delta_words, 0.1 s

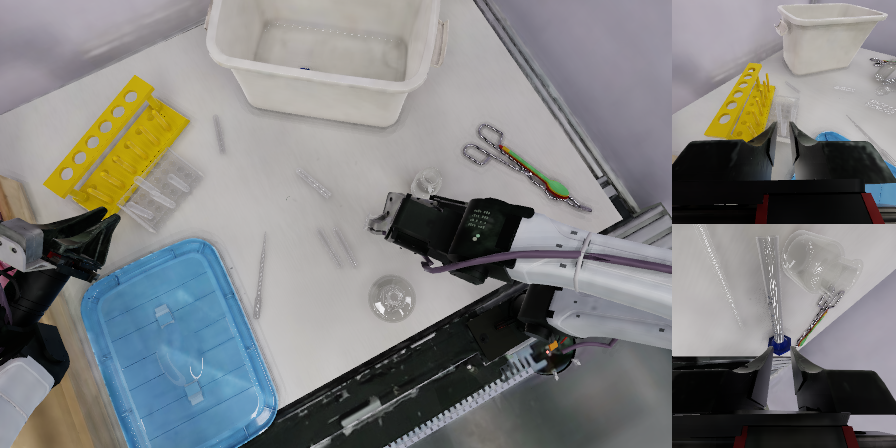R 218 670 148, 19 88 44, 17 -47 86, 27. L -352 619 145, 44 10 89, 90 -2 -44, 23. Camera 741, -1 98 21, 100 1 0

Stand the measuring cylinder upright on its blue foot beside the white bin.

R right 5 down 1 away 1 tipright 4 open 1 L open 1
